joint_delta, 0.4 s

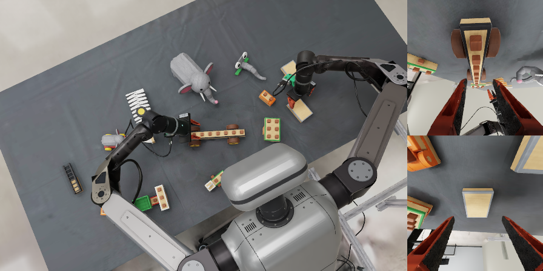R joints 23 116 -68 -2 -91 41, 305 -399 74, -32 -3 -95, 13 -99 -1, 83. L joints -25 153 -84 -13 58 -123, 394 29 104, -25 -55 -79, 89 -46 4, 44. Camera 151 139 1281, 18 -10 -98, -49 -87 0

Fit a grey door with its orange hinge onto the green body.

R490504489500500493501 L500500500500500500502
